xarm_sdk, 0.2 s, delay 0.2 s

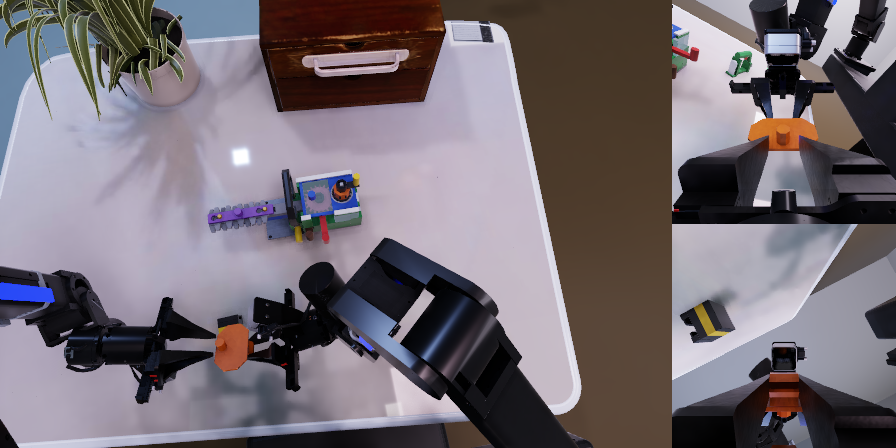R 214 116 108, -14 94 -30, -89 1 46, 24. L 233 179 144, -16 -95 -26, -89 2 46, 30. Camera 206 -40 759, 30 -3 -95, -16 -99 -2
right.set_servo_cartesian([214.2, 116.3, 108.4, 123.5, 56.6, -142.4])
right.set_gripper_position(228)
left.set_servo_cartesian([232.6, 179.5, 144.2, 119.3, -58.2, -34.9])
left.set_gripper_position(283)

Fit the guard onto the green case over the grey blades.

right.set_servo_cartesian([214.3, 116.5, 108.5, 123.6, 56.6, -142.3])
right.set_gripper_position(110)
left.set_servo_cartesian([232.5, 167.5, 139.7, 120.2, -58.6, -35.3])
left.set_gripper_position(287)
